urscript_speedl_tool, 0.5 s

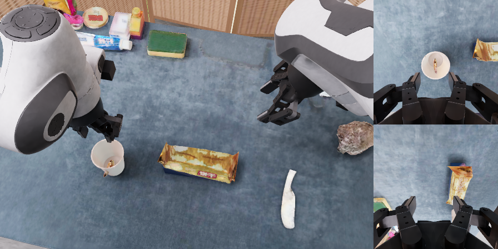R 162 600 357, -41 91 8, -19 0 -98, 60. L -185 633 303, 0 100 3, 98 1 -19, 46. Camera 823, 0 89 45, 100 0 0

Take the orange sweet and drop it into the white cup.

speedl(in_tool([0.000, 0.000, 0.000, 0.00, 0.00, 0.00]), a=5) # right
rq_move(76) # right
speedl(in_tool([0.001, 0.000, 0.002, -0.01, 0.01, 0.00]), a=5) # left
rq_move(74) # left
